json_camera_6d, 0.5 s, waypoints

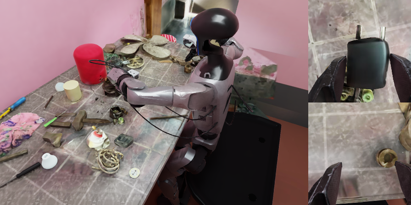R 190 -251 1181, -45 47 76, 44 -62 65, 60. L -109 -32 995, 25 41 87, 81 41 -43, 46. Camera 769, 0 -72 -69
{"right": {"position": [0.190, -0.251, 1.181], "rotation": [-0.775, -0.628, -0.069, 0.444, -0.619, 0.648], "gripper": 0.060}, "left": {"position": [-0.109, -0.032, 0.995], "rotation": [0.532, -0.814, 0.232, 0.808, 0.406, -0.427], "gripper": 0.046}}

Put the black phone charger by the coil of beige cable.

{"right": {"position": [0.190, -0.251, 1.180], "rotation": [-0.775, -0.628, -0.071, 0.443, -0.620, 0.648], "gripper": 0.061}, "left": {"position": [-0.098, -0.047, 0.962], "rotation": [0.523, -0.842, 0.129, 0.790, 0.423, -0.444], "gripper": 0.001}}
